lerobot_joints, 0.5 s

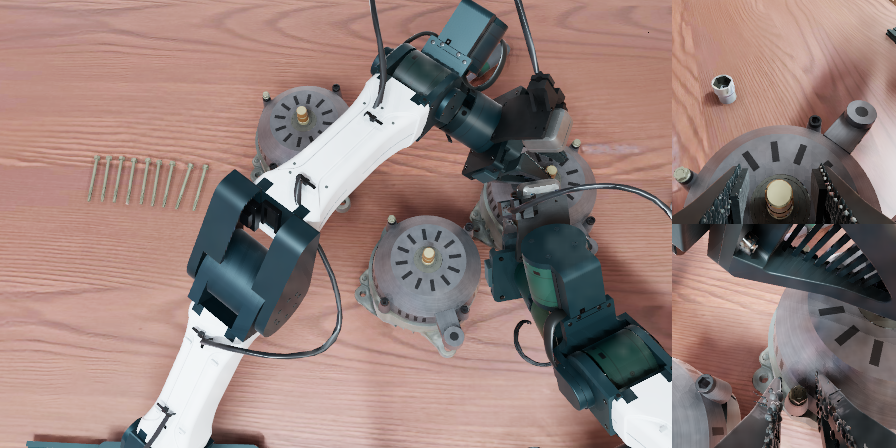R joints 29 57 27 -7 13 10, 289 -142 141, 79 16 -59, 20 -98 0, 18. L joints -37 135 119 -46 58 58, 351 -178 169, -29 -83 -49, -94 34 -2, 29. Camera -3 1 921, 35 8 -93, 5 -100 -7
{"right_j1.pos": 28.7, "right_j2.pos": 57.1, "right_j3.pos": 26.9, "right_j4.pos": -7.1, "right_j5.pos": 13.0, "right_j6.pos": 9.8, "right_grip.pos": 19, "left_j1.pos": -37.4, "left_j2.pos": 134.8, "left_j3.pos": 119.2, "left_j4.pos": -45.7, "left_j5.pos": 58.0, "left_j6.pos": 58.3, "left_grip.pos": 31}

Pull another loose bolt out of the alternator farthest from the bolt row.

{"right_j1.pos": 28.7, "right_j2.pos": 57.1, "right_j3.pos": 26.9, "right_j4.pos": -7.0, "right_j5.pos": 13.0, "right_j6.pos": 9.8, "right_grip.pos": 19, "left_j1.pos": -37.4, "left_j2.pos": 134.5, "left_j3.pos": 117.8, "left_j4.pos": -45.5, "left_j5.pos": 56.5, "left_j6.pos": 57.2, "left_grip.pos": 32}
